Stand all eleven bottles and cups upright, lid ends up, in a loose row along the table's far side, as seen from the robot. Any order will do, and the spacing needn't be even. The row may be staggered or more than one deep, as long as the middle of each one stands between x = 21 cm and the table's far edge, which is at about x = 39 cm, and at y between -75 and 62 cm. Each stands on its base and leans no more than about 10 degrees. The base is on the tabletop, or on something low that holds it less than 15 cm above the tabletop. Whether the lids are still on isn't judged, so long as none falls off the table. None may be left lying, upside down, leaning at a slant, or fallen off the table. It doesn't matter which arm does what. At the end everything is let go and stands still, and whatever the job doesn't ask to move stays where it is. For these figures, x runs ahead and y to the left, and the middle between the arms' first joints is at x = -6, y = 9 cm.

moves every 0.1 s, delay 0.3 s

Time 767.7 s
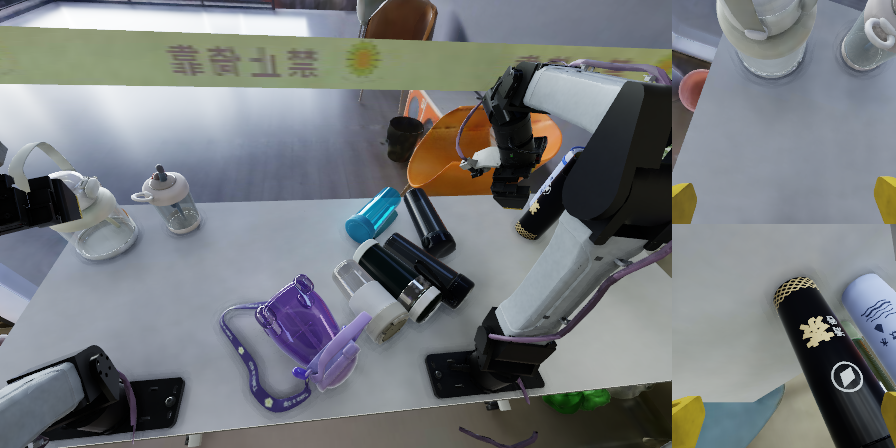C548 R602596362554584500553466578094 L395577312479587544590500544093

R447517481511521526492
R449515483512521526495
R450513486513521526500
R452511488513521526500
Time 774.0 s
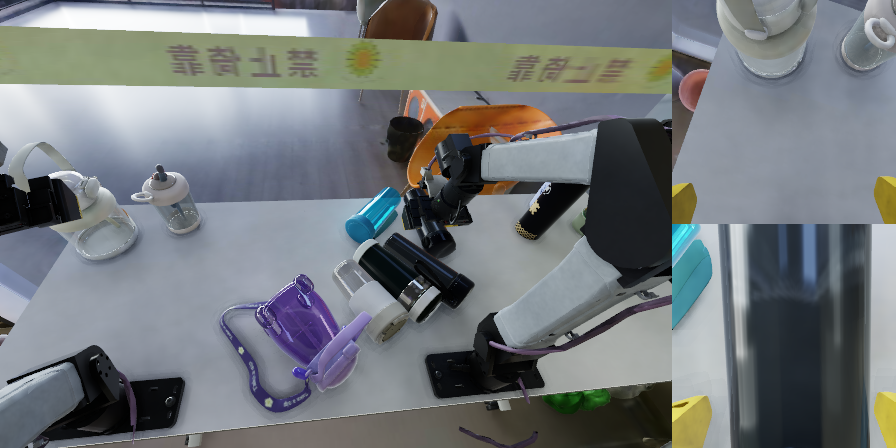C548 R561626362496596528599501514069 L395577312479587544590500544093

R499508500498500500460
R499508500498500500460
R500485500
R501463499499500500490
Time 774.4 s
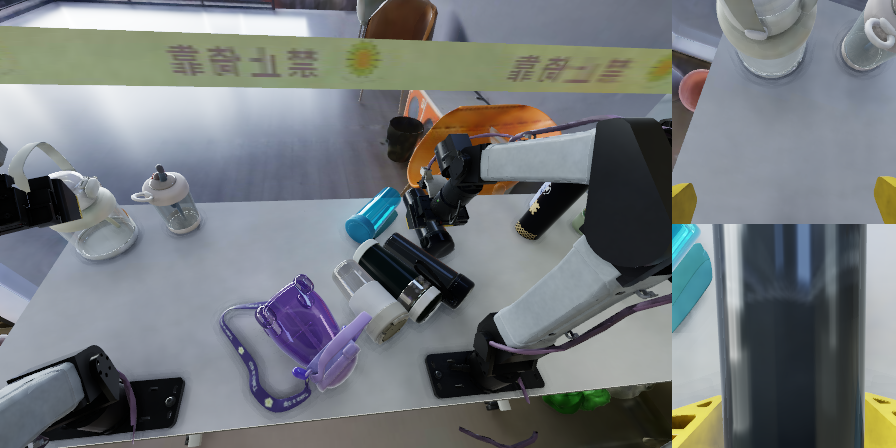C548 R561626362496596528599501514065 L395577312479587544590500544093

R508456499498495493490
R515455501499491487490
R522468498497486482490
R527481493493484478490
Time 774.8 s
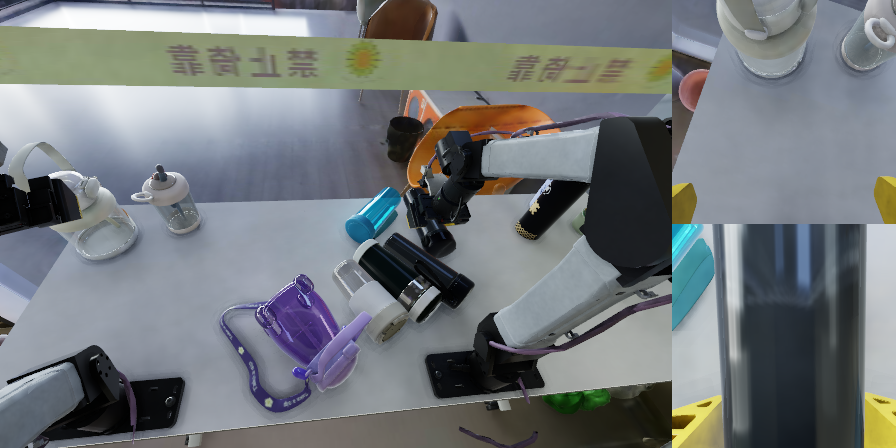C548 R561621362496597526599501514065 L395577312479587544590500544093

R530487492491482476490
R531488495491481475490
R532489497491481474490
R532489497490481474490
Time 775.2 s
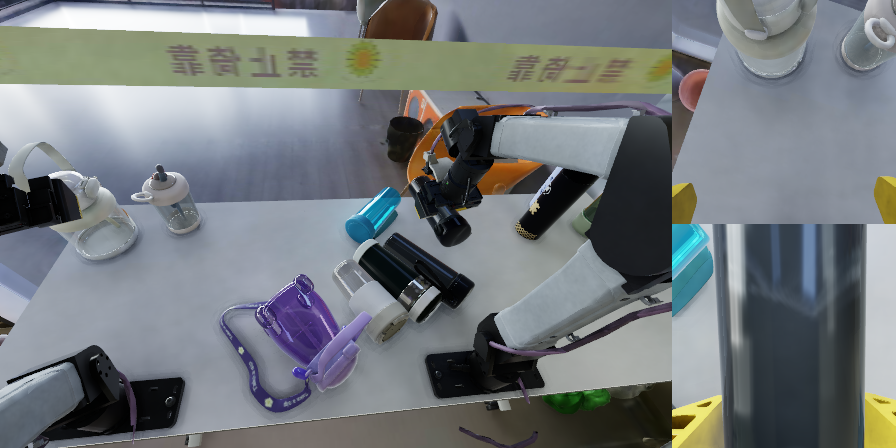C548 R566614361507597523596487526065 L395577312479587544590500544093

R533487498489481474490
R533485500489481475490
R535483500488481475490
R536483500488481474490
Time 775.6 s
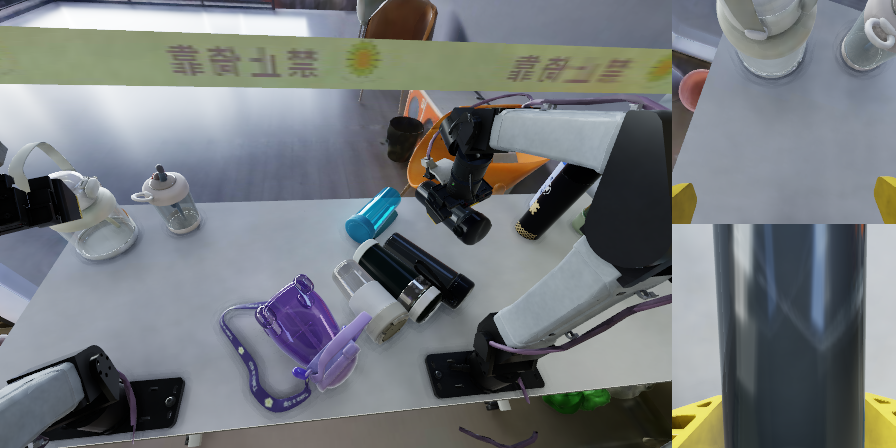C548 R573612360524596517585471544065 L395577312479587544590500544093

R537482500487482474490
R538481500486483473490
R538479501486484473490
R539478501486484473490
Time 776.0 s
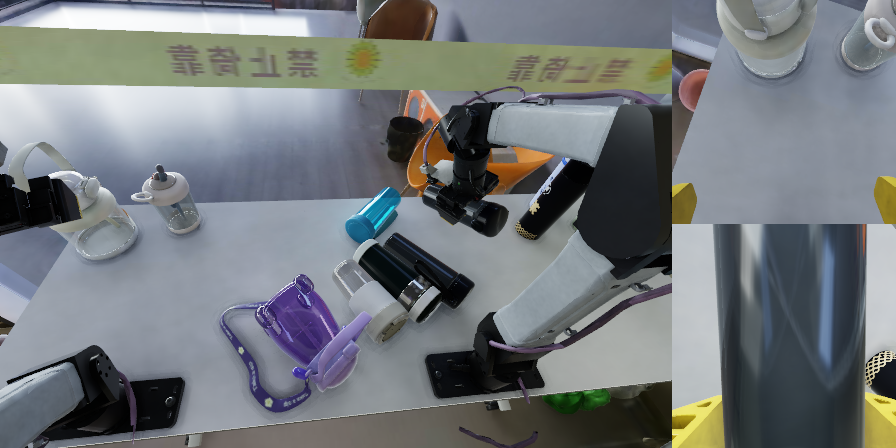C548 R580610360540591515568460561065 L395577312479587544590500544093

R538477501485485473490
R537477501484485472490
R535477501483486472490
R533477501482486472490
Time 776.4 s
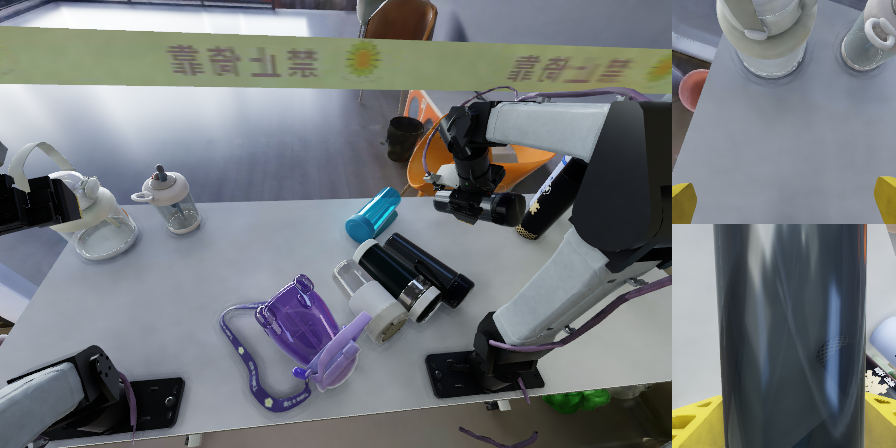C548 R588606361555582513549455574065 L395577312479587544590500544093

R532476501481487472490
R530476501481487472490
R528476502480488473490
R526475502480488473490
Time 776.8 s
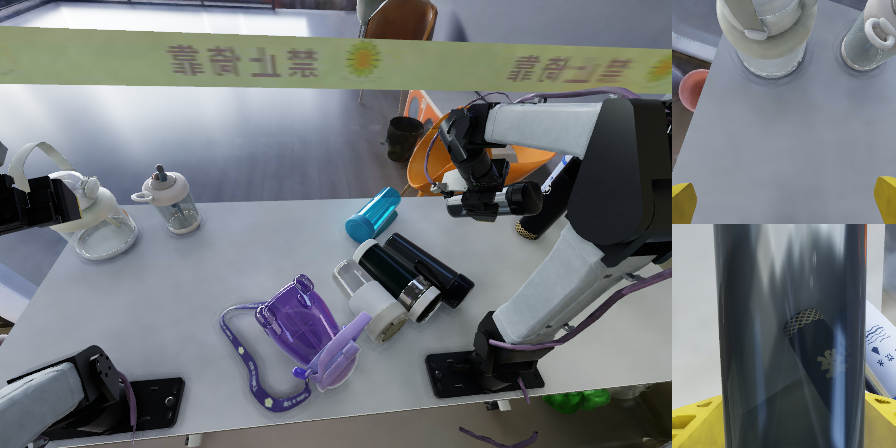C548 R595603361570571511529458586065 L395577312479587544590500544093

R525477502479489473490
R523477502479490472490
R521479502478491472490
R520481501477491472490
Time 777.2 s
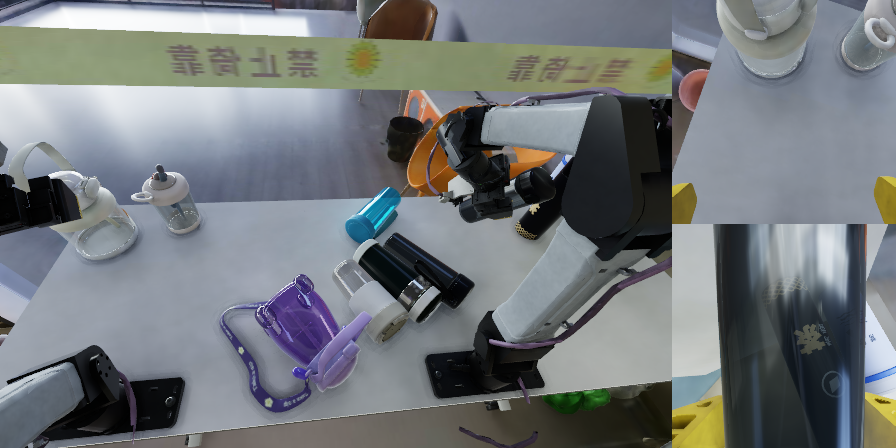C548 R600599362581558510511469594065 L395577312479587544590500544093

R517486500478492474490
R514490499480493476490
R512492500483495480490
R509491500488497484490
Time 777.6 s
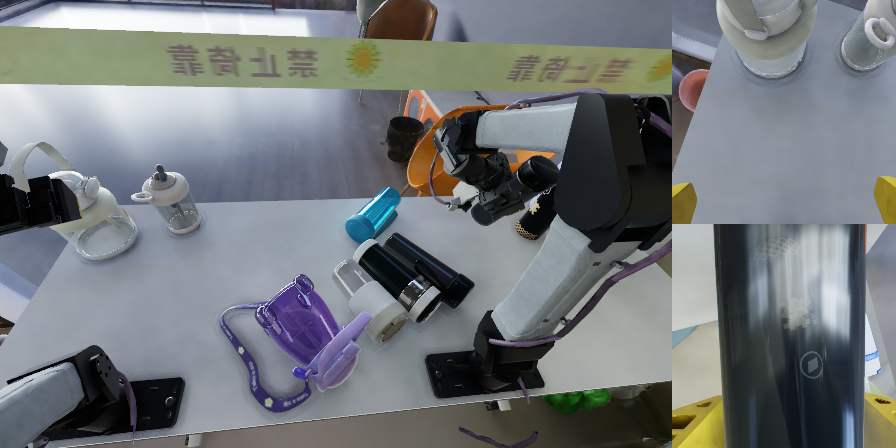C548 R603597363590543510497484599065 L395577312479587544590500544093

R508489500491499487490
R507488499493499489490
R507489498494500490490
R506489498494500491490
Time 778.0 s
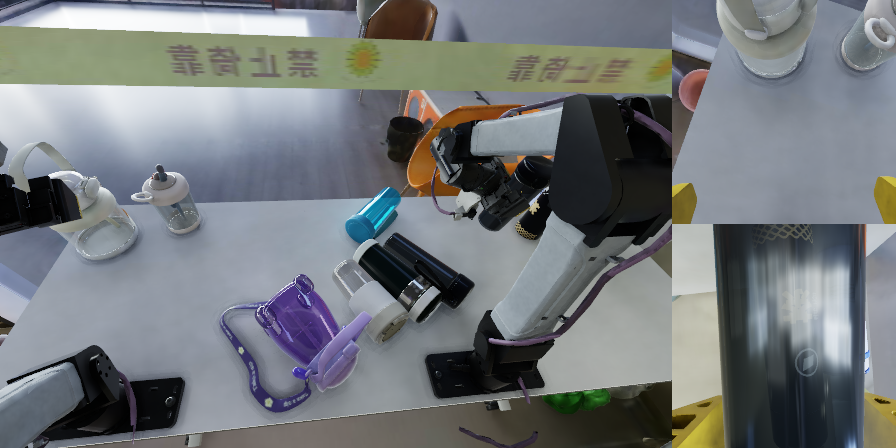C548 R605598363593536509493493599065 L395577312479587544590500544093

R506489498494500491490
R506489498494500491490
R507489498494500491490
R506489498494500491490
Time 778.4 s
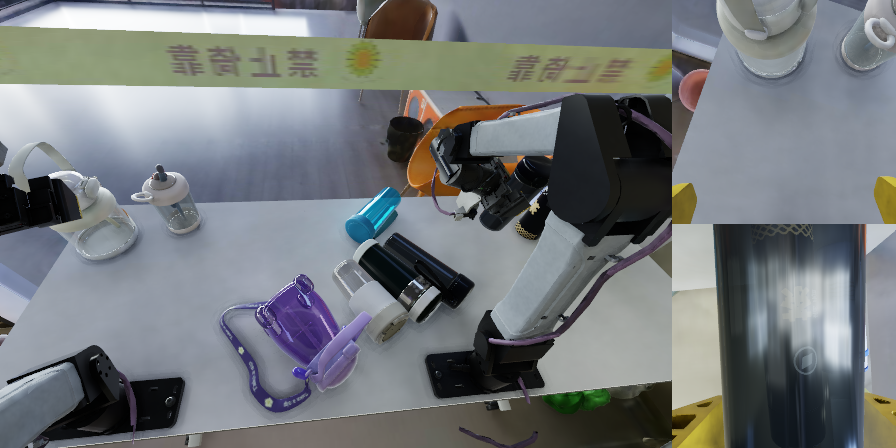C548 R605598363593535509492494600065 L395577312479587544590500544093

R506489498494500491490
R506489498494500491490
R507489498495500491490
R506489498495500491490
R505490498495500492490
R505491498495500493490
R505491498495500493490
R504491498496500494490
R504491498496500494490
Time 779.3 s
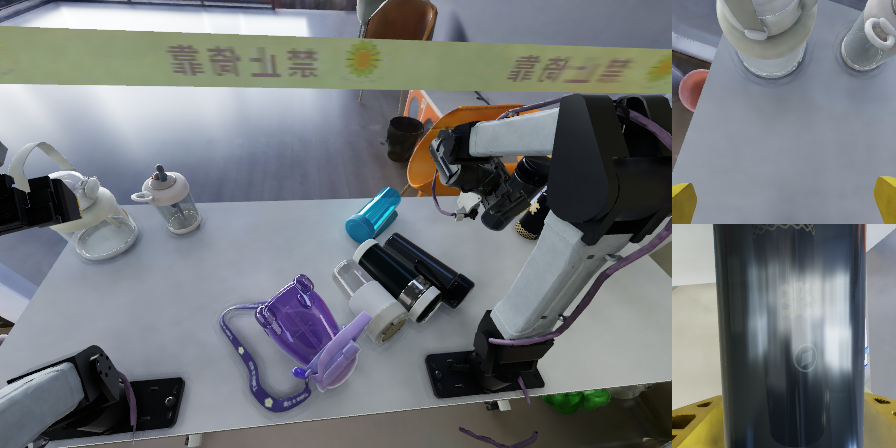C548 R605598363594533509492495600065 L395577312479587544590500544093

R504491498496500494490
R504491498496500494490
R504491498496500494490
R504492499496500494490
R503494500497500496490
R502495501
R502496501
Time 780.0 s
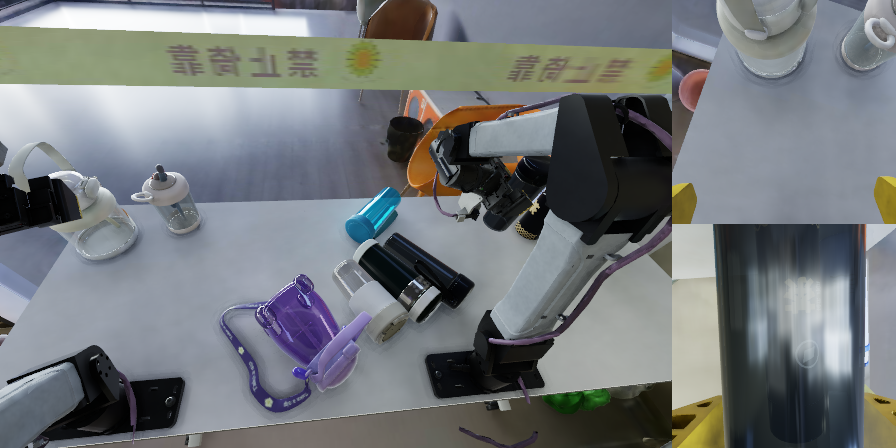C548 R606597363595530508492498600065 L395577312479587544590500544093

R502497501
R502497501
R502498501
R502505501
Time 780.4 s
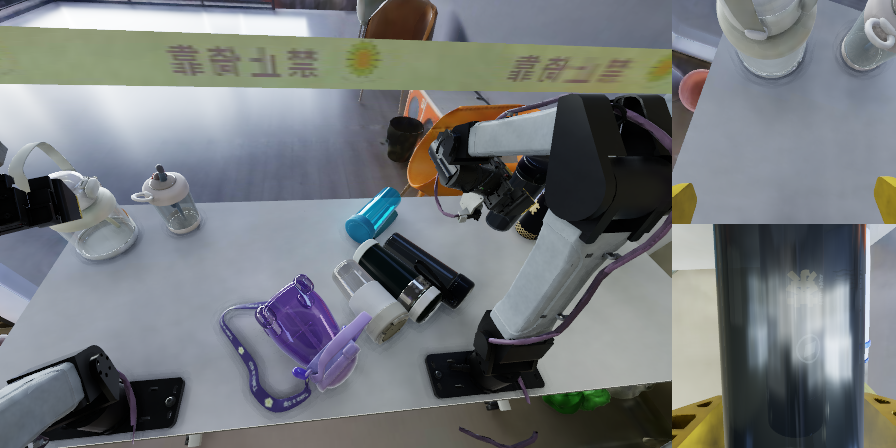C548 R606596363595529508492500600065 L395577312479587544590500544093

R503512502
R503517502
R503520501
R502518500
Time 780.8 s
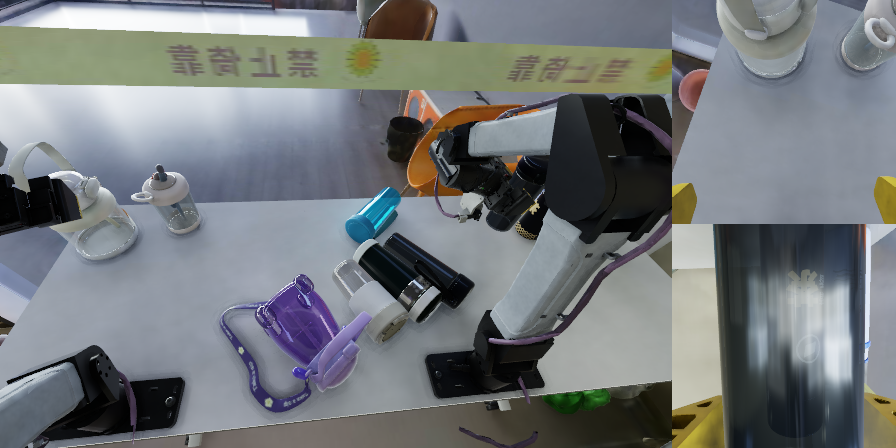C548 R606597363595529508492500600065 L395577312479587544590500544093

R502515500
R501513500500500500490
R501513500
R501510499500500501531
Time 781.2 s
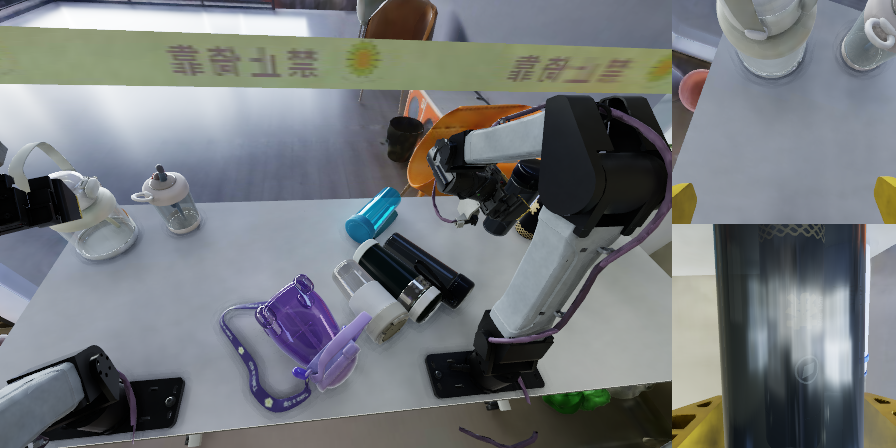C548 R606602363596529508492501600065 L395577312479587544590500544093

R501507499500500501531
R501504499500500501526
R501505498
R501506498
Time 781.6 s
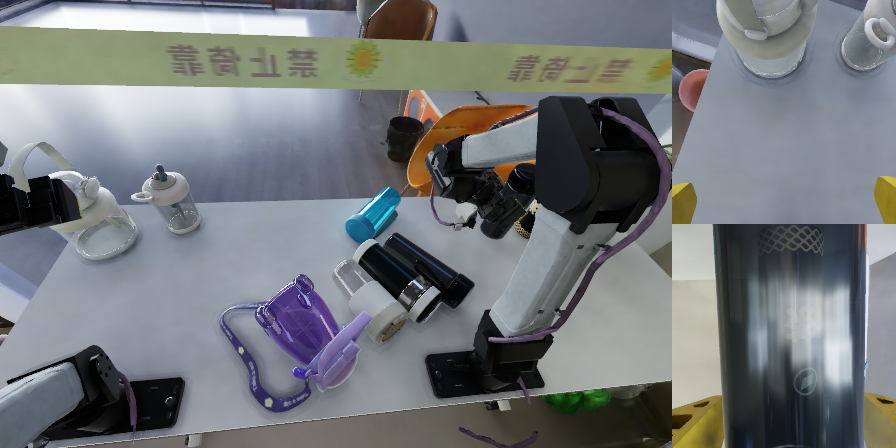C548 R606604364596528508491501600094 L395577312479587544590500544093

R501506498
R501506498
R494505497
R488504496
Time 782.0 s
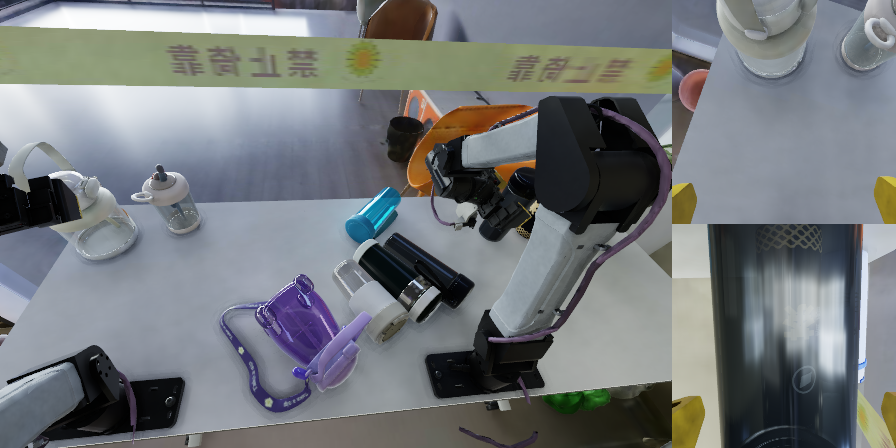C548 R606603364596528508491501600094 L395577312479587544590500544093

R477501495
R468497495
R460494493499501504500
R458492488497502506500
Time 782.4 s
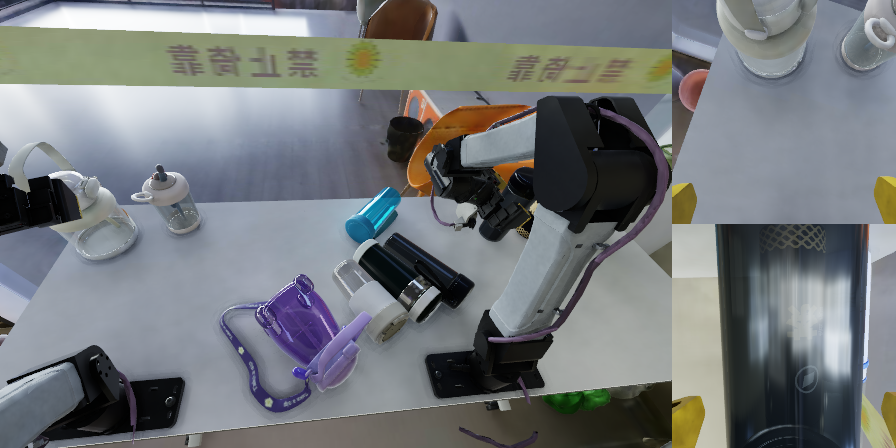C548 R605603364596527508492501600094 L395577312479587544590500544093

R468495484495503507500
R468500483491501512500
R465505483486499517500
R471506487488499516500
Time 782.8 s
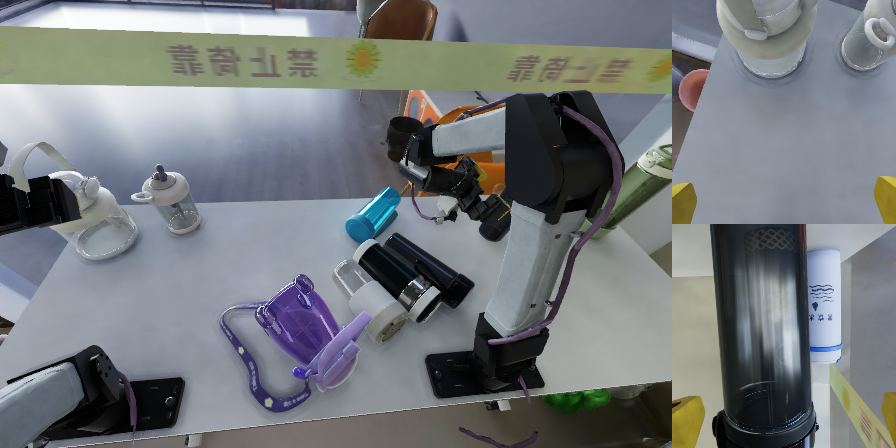C548 R591599366595528513487499599094 L395577312479587544590500544093

R466506489487496518500
R465505489486494520500
R458504491485490523500
R453503493485488525500
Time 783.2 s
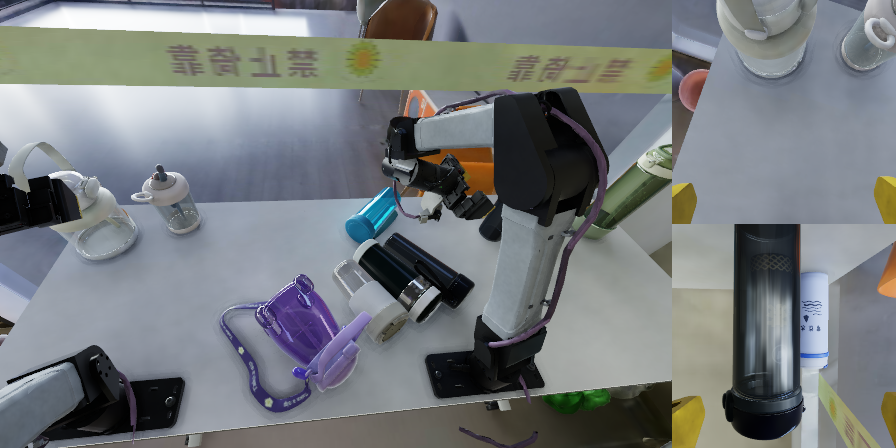C548 R582600365591539514483506598094 L395577312479587544590500544093

R451505494485486526500
R450507495485486526500
R448507495485485527492
R446506495486485527492
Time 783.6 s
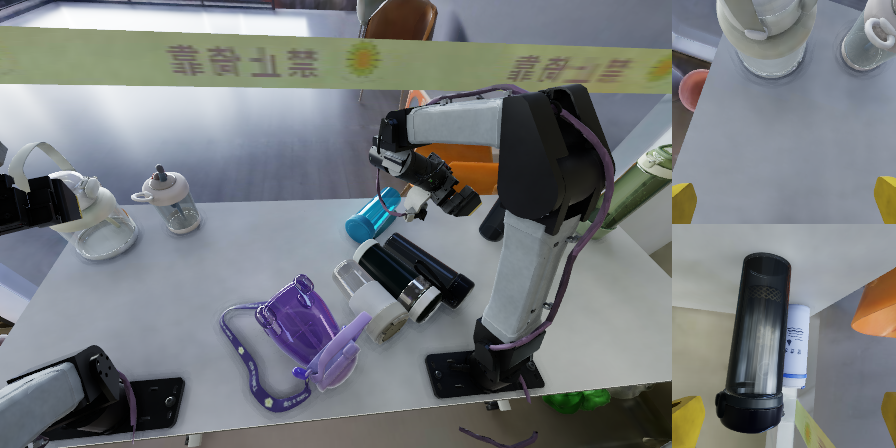C548 R570600365581556519469513594094 L395577312479587544590500544093

R446505494486486528495
R446504493486486528500
R447502492485486529500
R447502491485486528500
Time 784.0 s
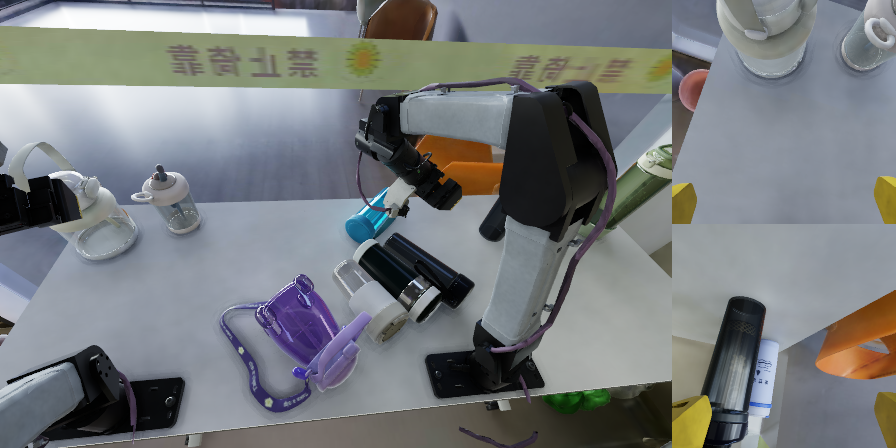C548 R557601365566572521453517587087 L395577312479587544590500544093

R446501491485485528500
R448502489485484527500
R459504489487487521500
R463505489488488519500
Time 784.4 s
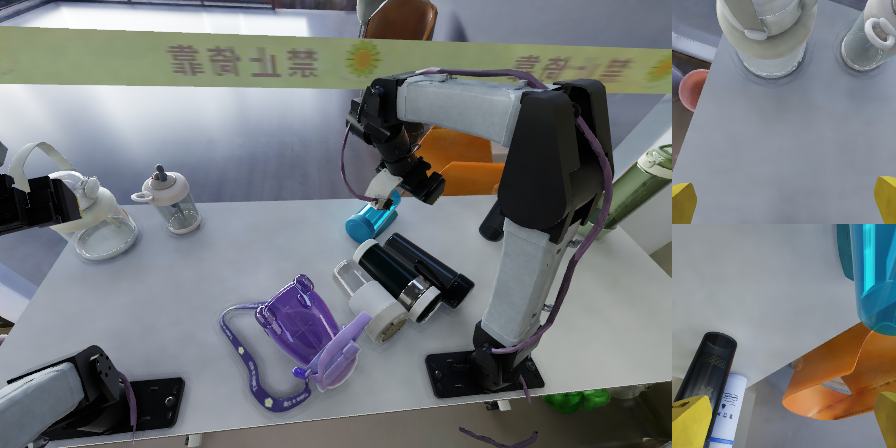C548 R544600366545587521439513578087 L395577312479587544590500544093

R465505490489489518500
R465504491490490518500
R467504492491490516500
R473505493492493513500
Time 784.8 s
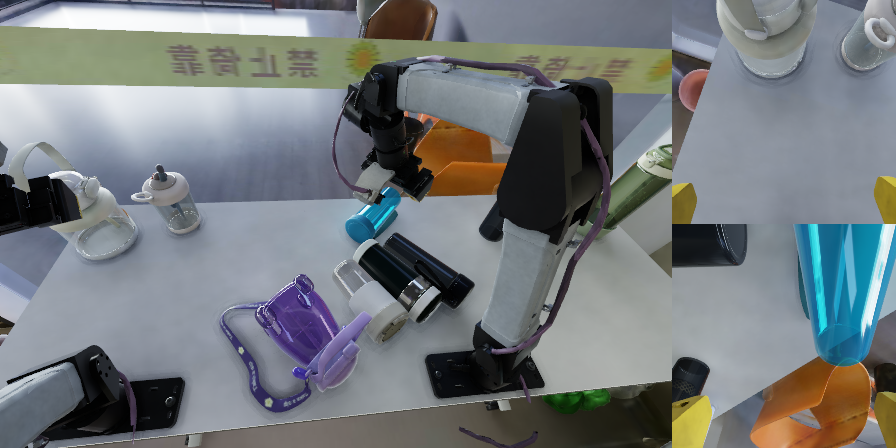C548 R536600365530594517429510570087 L395577312479587544590500544093

R475507494493494512500
R476508494494494512500
R476509494494494512500
R476510495494494512500
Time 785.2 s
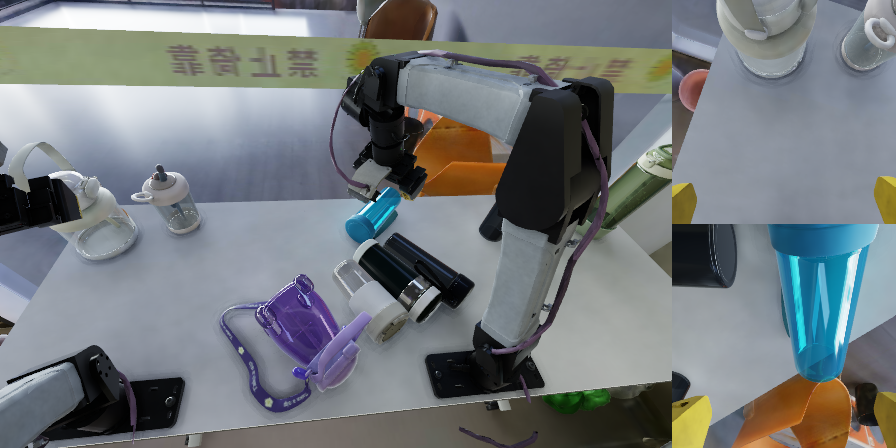C548 R532600364522596515424507565087 L395577312479587544590500544093

R476511495494494512500
R478510495495495511500
R481509495495496509500
R484508494495497508500
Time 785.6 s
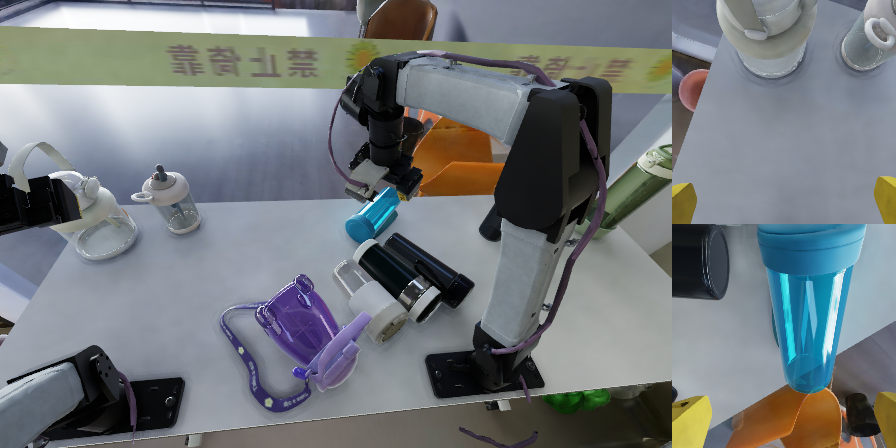C548 R529600364516598514421505562087 L395577312479587544590500544093

R485508494495498507500
R486508494496498507500
R486508494496498507500
R486507494496498507500
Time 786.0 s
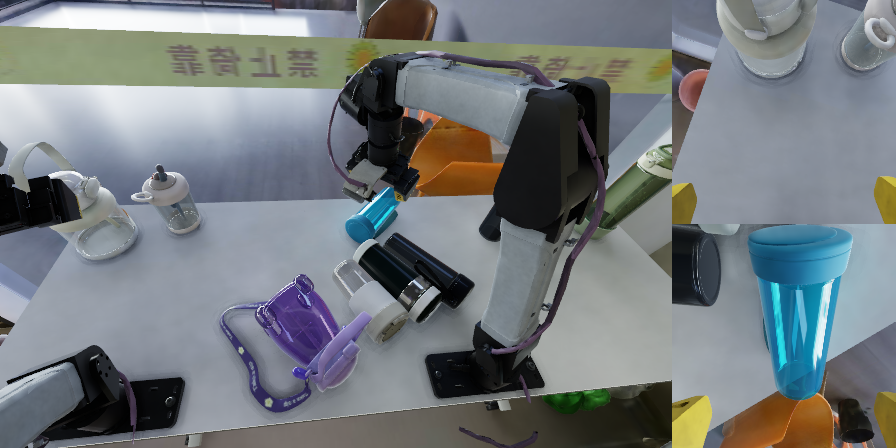C548 R527601365514598513420503560087 L395577312479587544590500544093

R487507493495498506500
R487507493495498506500
R487507493495498506500
R487507493495498506500
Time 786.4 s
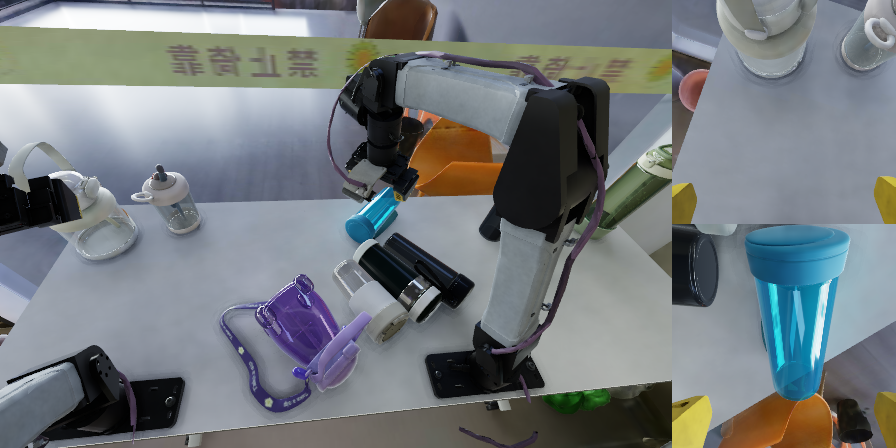C548 R527601365514598514420503560087 L395577312479587544590500544093

R487507493496499506500
R487507493496499506500
R489506494496499506500
R490506494496499505500
R491506494496499505500
R491506495497499505500
R491506495497499505500
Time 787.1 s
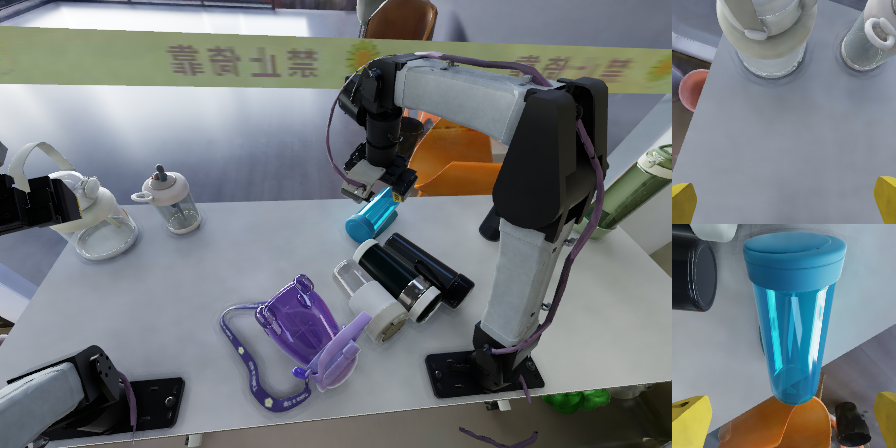C548 R526601364512598513420502560087 L395577312479587544590500544093

R491506495497499504500
R492505495497499504500
R491505495497499504500
R491505495497499504500
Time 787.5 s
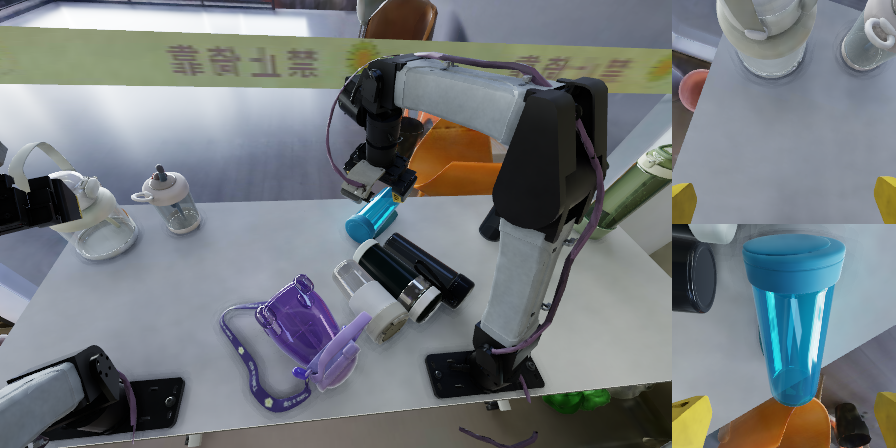C548 R526601364512598513420502559087 L395577312479587544590500544093

R491505495497499504500
R491505495497499504500
R492505495497499504500
R493505496497499504500
R495504497498500503500
R496503498498500502500
R497503498
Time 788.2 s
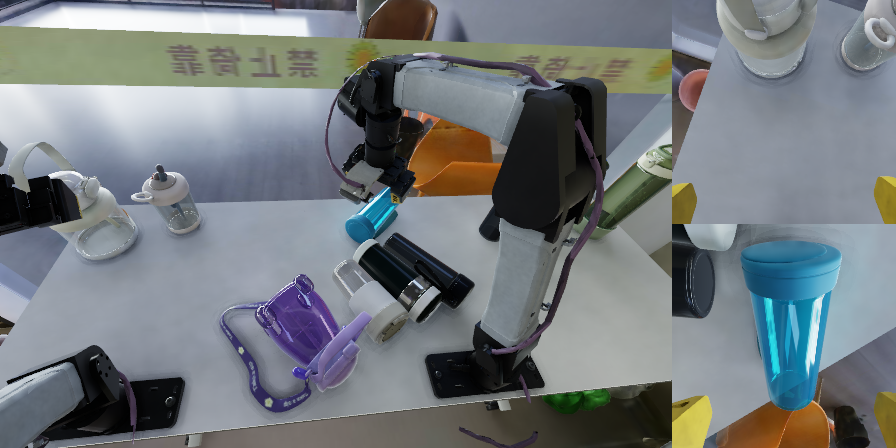C548 R525602364510599512419501559087 L395577312479587544590500544093

R497503498
R497502498
R497501498
R497501498
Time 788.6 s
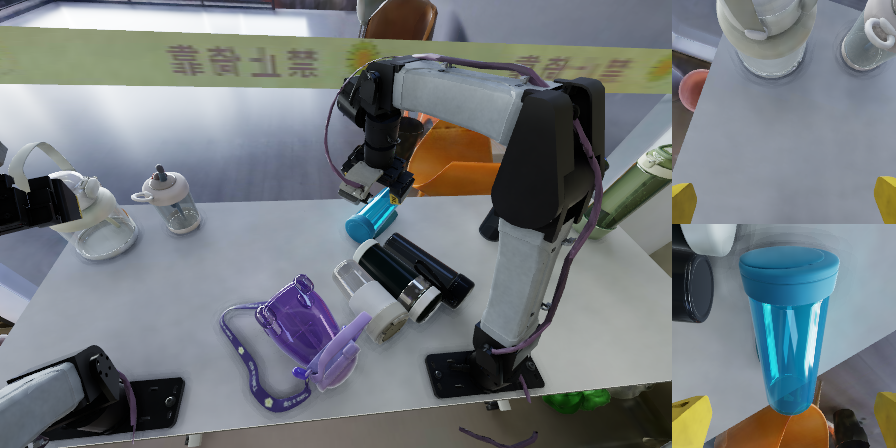C548 R525602364510599511419501559087 L395577312479587544590500544093

R498501498
R498501498
R498501498
R497516499498500502500
R497531499498500503500
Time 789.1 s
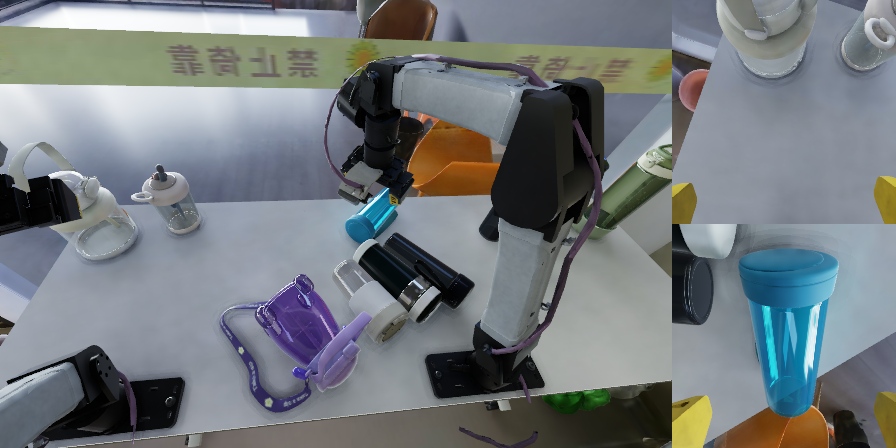C548 R524603364509599511419501559087 L395577312479587544590500544093

R497538500498500504500
R497540504499500504500
R496540510501500505500
R496531511502500504500
R497527510503500503500
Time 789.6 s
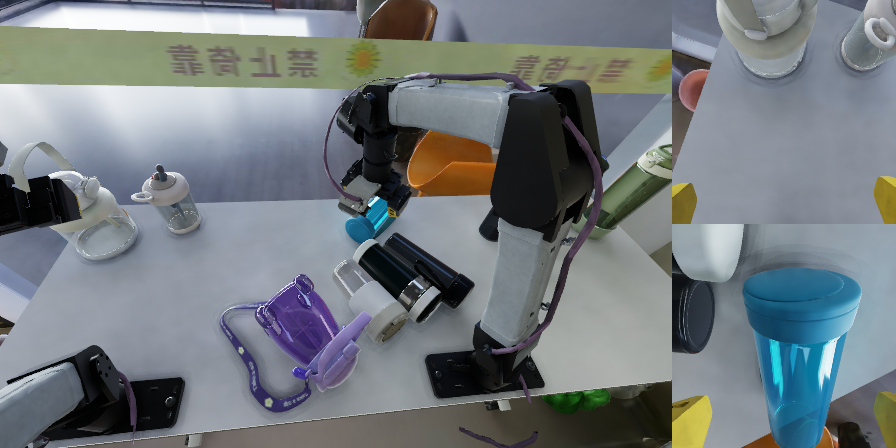C548 R525613361509599506419504558087 L395577312479587544590500544093

R499522511503501503500
R501520510503501503500
R502518509
R502514508
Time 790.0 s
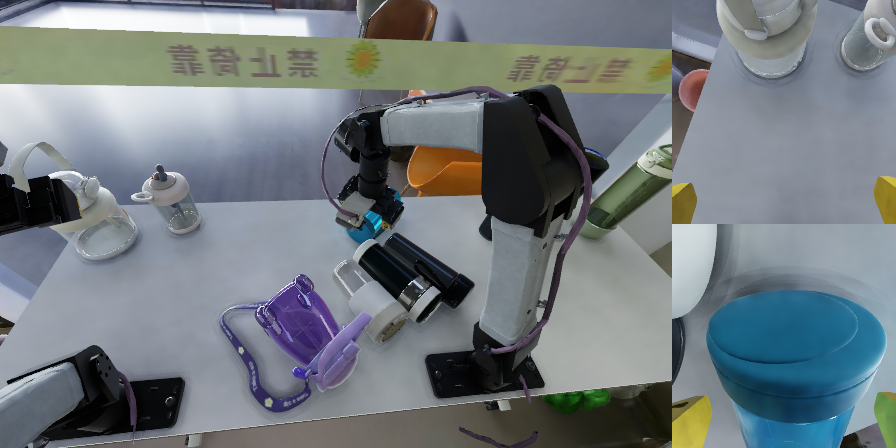C548 R523624362507600507418502558087 L395577312479587544590500544093

R501510507
R501506505501501502460
R502504504500501501460
R502502503500501501460
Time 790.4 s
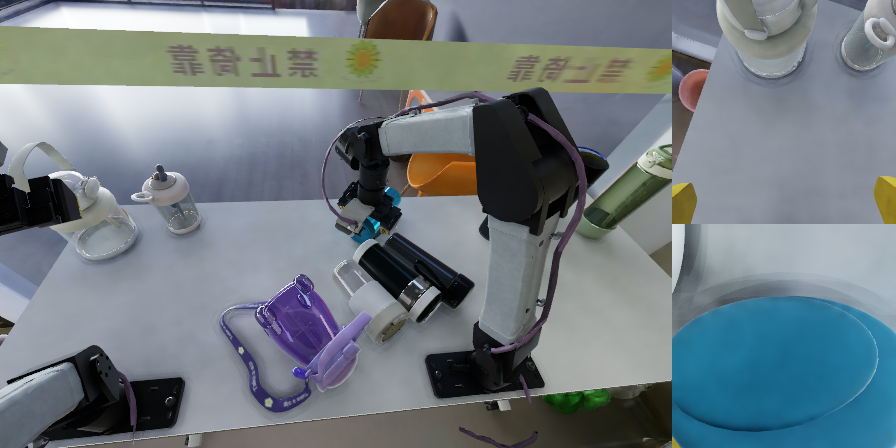C548 R523628363506599508418501558087 L395577312479587544590500544093

R503502503500501501460
R503502503500501501460
R503502503500501501460
R503479504
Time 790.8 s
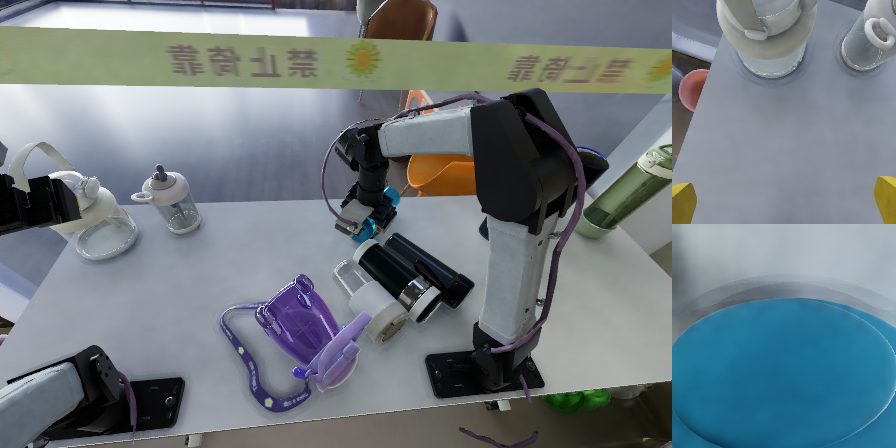C548 R523628364506599508418500558065 L395577312479587544590500544093

R503455505502501500490
R494448504502505507490
R484449501503509514490
R479460495501513520490
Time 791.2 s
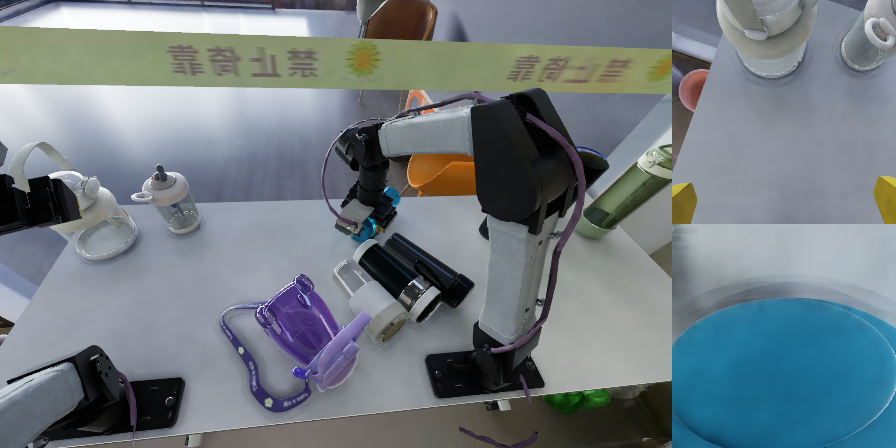C548 R524626364506600507419501558065 L395577312479587544590500544093

R474467494499516523490
R470471496498517525490
R467473498498517527490
R466472499498517528490
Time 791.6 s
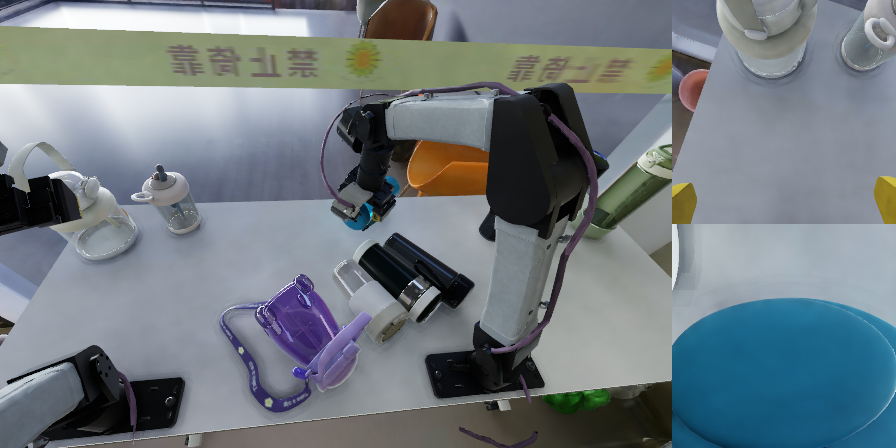C548 R518617364494600508424490564065 L395577312479587544590500544093

R465471500498516529490
R464468501498516530490
R464467502497515531490
R463465503496514532490
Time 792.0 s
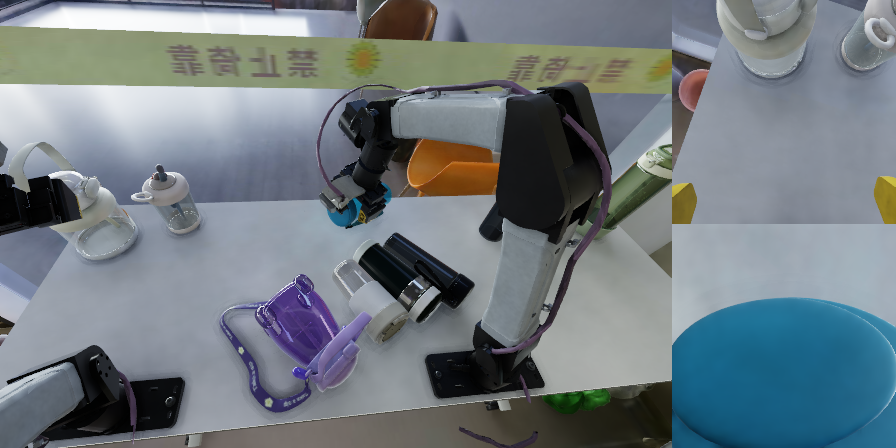C548 R510614361474596504437479575065 L395577312479587544590500544093

R463464504496513532490
R463463504495512533490
R464461505495511533490
R464460507495511533490
